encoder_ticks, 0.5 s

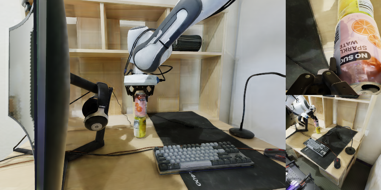R joints 10 34 18 -93 -40 142 62, 716 284 211, 42 -9 -90, 21 98 0, 63. Camera 11 383 351, 98 -15 -16, -15 -99 0
2159,2432,2248,988,1589,3661,2749,63

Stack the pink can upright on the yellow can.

2181,2459,2227,1020,1566,3667,2772,23
